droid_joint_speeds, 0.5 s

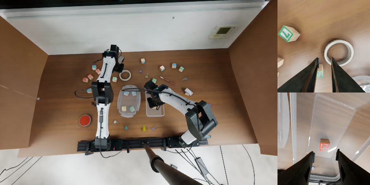R joints 33 100 63 -53 0 21, 252 -83 69, 0 1 -100, 22 -97 0, 49. L joints -8 151 142 -71 2 12, 540 170 59, 16 -6 -98, -32 -95 0, 27. Camera 15 41 918, 36 -2 -93, -5 -100 0

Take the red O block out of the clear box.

[0.00, 0.09, -0.11, 0.20, 0.00, 0.10, 0.48, 0.00, 0.00, 0.00, 0.00, 0.00, 0.00, 0.73]
